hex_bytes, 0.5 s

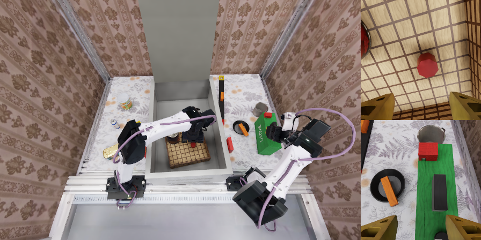R 424 655 317, 6 71 70, 100 2 -10, 44. L 39 747 305, 0 100 2, 100 0 -4, 50. Camera 845, -3 87 50, 100 3 0

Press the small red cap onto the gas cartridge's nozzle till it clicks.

7B98A587F7BF7E08568817FF8047FC7FC808807775
